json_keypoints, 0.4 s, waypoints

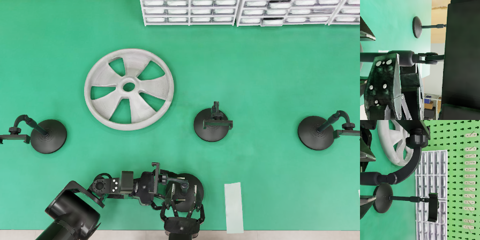R 420 15 128, 98 -3 -17, -3 -100 0, 49. L 427 25 76, 5 -98 -18, -100 -5 0, 51. Camera 296 13 947, 36 3 -93, 4 -100 -1
{"right": {"points": [301.7, 19.2, 148.4, 421.0, 50.1, 127.8, 418.7, -19.3, 127.6]}, "left": {"points": [421.1, 143.0, 97.1, 391.9, 23.2, 76.0, 462.3, 26.8, 76.1]}}

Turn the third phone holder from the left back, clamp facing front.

{"right": {"points": [319.1, 18.8, 145.4, 437.7, 29.3, 125.1, 436.9, 1.1, 125.1]}, "left": {"points": [422.8, 126.3, 95.2, 414.6, 7.5, 74.2, 444.7, 9.2, 74.2]}}
